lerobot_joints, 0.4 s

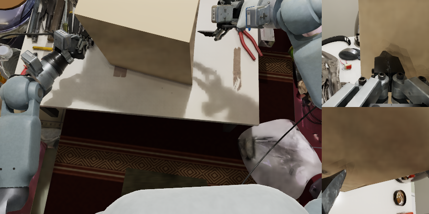R joints -18 47 -1 93 -3 -5 -64, 608 -105 215, 46 67 -58, 76 5 65, 101. L joints 55 -56 -29 -90 -34 15 38, 619 203 149, 76 -64 -12, -63 -77 11, 0. Camera 104 25 901, 31 -2 -95, -5 -100 0
{"right_j1.pos": -17.8, "right_j2.pos": 46.7, "right_j3.pos": -1.1, "right_j4.pos": 93.3, "right_j5.pos": -3.5, "right_j6.pos": -5.0, "right_j7.pos": -63.9, "right_grip.pos": 100, "left_j1.pos": 54.9, "left_j2.pos": -56.0, "left_j3.pos": -28.6, "left_j4.pos": -89.8, "left_j5.pos": -34.0, "left_j6.pos": 14.8, "left_j7.pos": 37.9, "left_grip.pos": 0}

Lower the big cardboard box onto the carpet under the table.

{"right_j1.pos": -17.3, "right_j2.pos": 47.6, "right_j3.pos": -0.8, "right_j4.pos": 93.9, "right_j5.pos": -3.1, "right_j6.pos": -5.9, "right_j7.pos": -64.3, "right_grip.pos": 100, "left_j1.pos": 54.8, "left_j2.pos": -56.2, "left_j3.pos": -28.1, "left_j4.pos": -91.2, "left_j5.pos": -34.3, "left_j6.pos": 15.1, "left_j7.pos": 38.7, "left_grip.pos": 0}
